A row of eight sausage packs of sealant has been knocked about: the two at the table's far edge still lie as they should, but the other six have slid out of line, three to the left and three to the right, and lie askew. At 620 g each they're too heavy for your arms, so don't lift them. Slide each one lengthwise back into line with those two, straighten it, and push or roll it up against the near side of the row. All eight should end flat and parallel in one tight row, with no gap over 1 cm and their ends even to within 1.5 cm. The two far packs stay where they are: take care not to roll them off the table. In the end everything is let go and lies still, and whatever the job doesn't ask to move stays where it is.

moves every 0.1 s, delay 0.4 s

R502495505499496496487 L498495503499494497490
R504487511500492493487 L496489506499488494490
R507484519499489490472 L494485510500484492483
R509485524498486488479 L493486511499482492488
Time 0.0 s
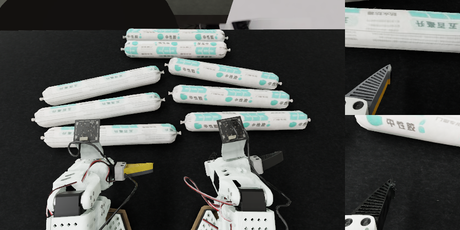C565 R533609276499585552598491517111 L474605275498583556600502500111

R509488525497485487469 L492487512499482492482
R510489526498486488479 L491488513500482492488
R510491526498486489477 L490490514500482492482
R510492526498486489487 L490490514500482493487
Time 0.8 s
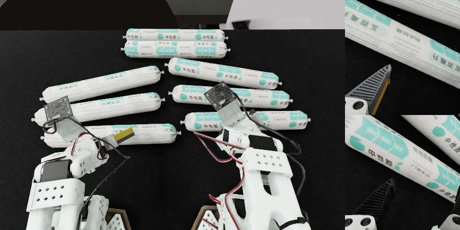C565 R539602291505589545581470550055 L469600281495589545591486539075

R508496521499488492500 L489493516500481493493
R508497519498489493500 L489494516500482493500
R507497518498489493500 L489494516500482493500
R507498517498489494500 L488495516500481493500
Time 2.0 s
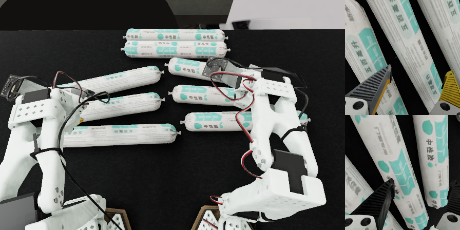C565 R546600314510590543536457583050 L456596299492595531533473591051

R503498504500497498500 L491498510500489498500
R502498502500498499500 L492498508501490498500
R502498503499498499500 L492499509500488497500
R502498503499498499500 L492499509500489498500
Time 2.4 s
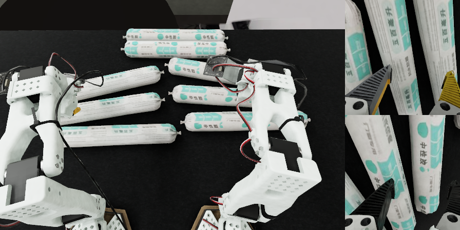C565 R548601318510590542526457586050 L452596305493597525507476597051

R502498502500498498500 L493498507501491499500
R502498502 L494498507501492499500
R502498502500498499500 L494499507501491498500
R503497502 L494500507500491498500
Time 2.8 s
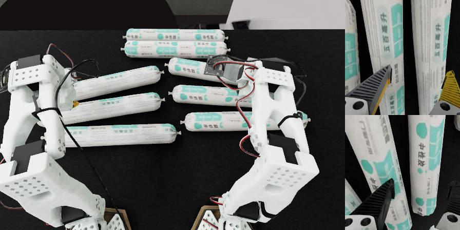C565 R548601319510591541523458588050 L449597308493597521491478597051

R502498501500498499500 L494499506500492499500
R502497501 L495498503501495500500
R502498500 L496497501502497500500
R502497501 L497497501
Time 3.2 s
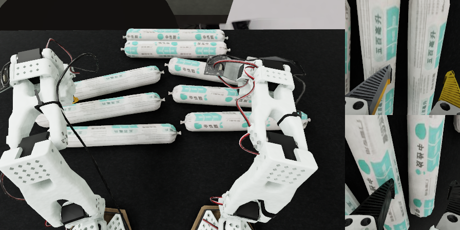C565 R548601320510591541521458588050 L447598310493598519481480596051

R501498500 L497497501
L497497501
L497497501
L498498501
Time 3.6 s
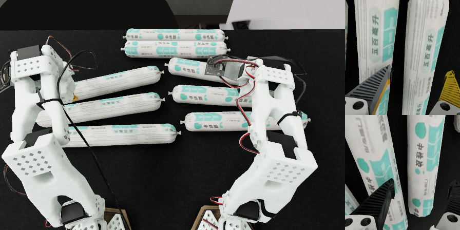C565 R548601320511591541520458588050 L447598311493598518478481596051

hold
hold
hold
hold
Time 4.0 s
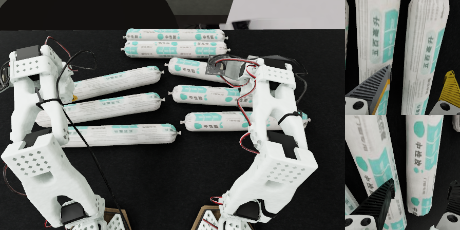C565 R549601320511590541520457588050 L446598311493598518477481595051

R502505503
R504510506500501500500
R506519512
R505523516
R505523518
R504523517
R503518514
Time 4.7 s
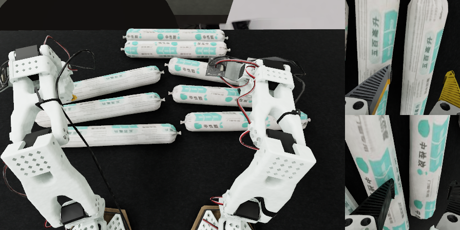C565 R549604321511591539520459589050 L446598311493598519476480595051

R502514510
R501508505500500500475
R500505501500500500475
R494503502500498500483
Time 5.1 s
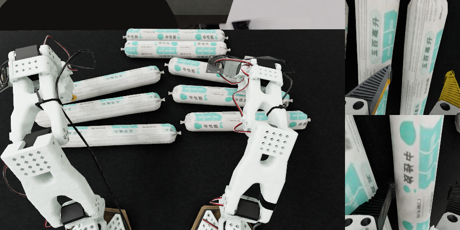C565 R552611329511590542520457588050 L446598311493598519476480595051

R489502504502497500486
R479502508505495500488
R470503510508492499488
R458504513509489500488
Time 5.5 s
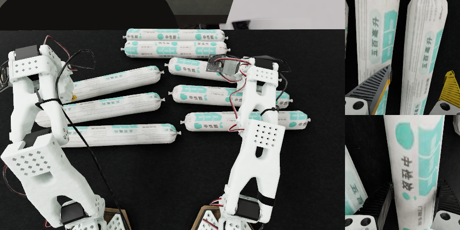C565 R552612331512590543520455587039 L446598311493598519476480595051

R449504512507487501490
R457503508504489501490
R459504506503490501490
R461505505503491502490
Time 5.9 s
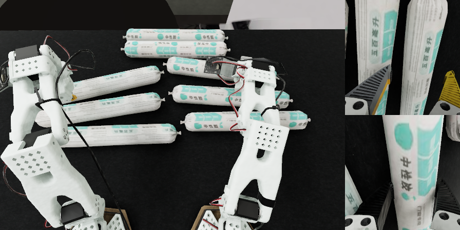C565 R549612334512585552516447583038 L446598311493598519476480595051

R458504505504490502490
R463504503502491501490
R466503500501491501490
R468504500500492501490
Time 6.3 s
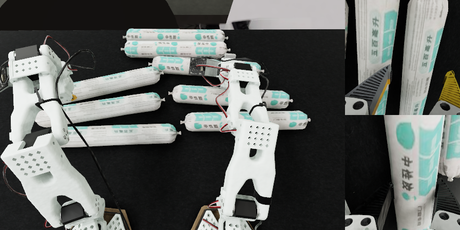C565 R540612337507581558510442581038 L446598311493598519476480595051

R469504499500493501490
R469504499500493501490
R470504499500493501490
R472504499500493501490
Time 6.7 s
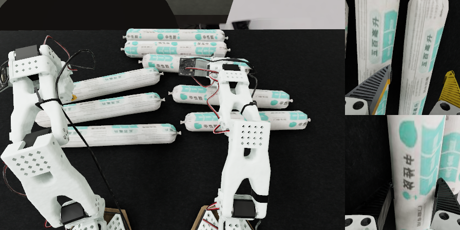C565 R534612339503579561507439579038 L446598311493598519476480595051

R472504498500493501490
R472504498500494502490
R474505497500494501490
R477505497500494501490
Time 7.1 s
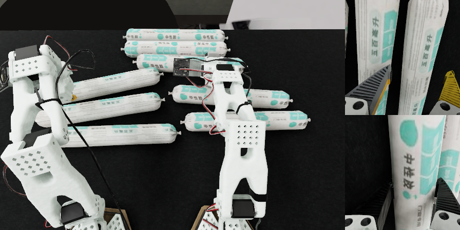C565 R530612339501579561505439579038 L446598311493598519476480595051

R480504497499495501490
R481504497499495501490
R481504497499495501490
R481504497498495501490
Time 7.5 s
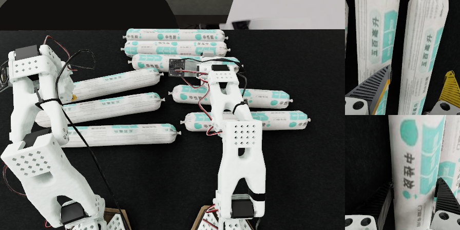C565 R527612340499578563504437578038 L446598311493598519476480595051

R485504497499496500490
R489502499
R495503498
R499502499
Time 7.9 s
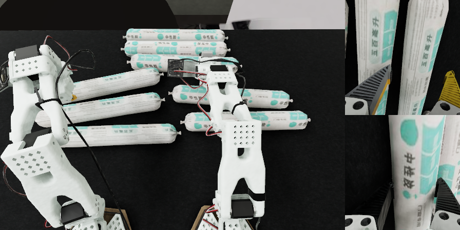C565 R526612340498578563504437578038 L446598311493598519476480595051

R500502499
hold
hold
hold
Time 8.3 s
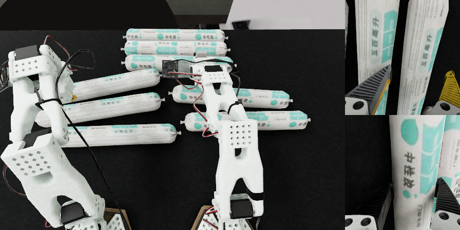C565 R523611340496577563502437577038 L446598311493598519476480595051

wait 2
R496501499 L500504502499502500500
R493501499499499501490 L499508504498502500500
R497499496500500501514 L498516506497502500500
R501496495501500500509 L498521507
R503485496502501501507 L499521506
R512475501505504502500 L498518506
R515479512506506502509 L499514505
R516485523506506502509 L499511504
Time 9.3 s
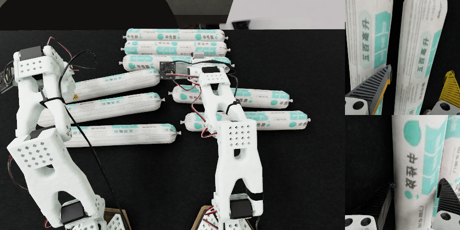C565 R519612339494577563500437577044 L446602313494598517476482595051

R517488520505506501506 L500506503500502500474
R518491513505506501500 L500503502499502500474
R519484505506506501500 L506501503499502500482
R519480497505506501500 L512501505500503500484
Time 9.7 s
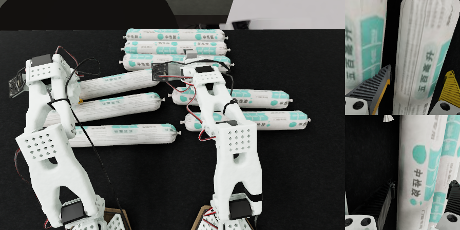C565 R516609338492577563497437578052 L445608314494599516476483596051

R521472494504506501500 L522502506500505499485
R523465496505507501500 L532502507500508499485
R532470490500508499500 L542501510500510499490
R541476484494508496500 L546502511501512499490
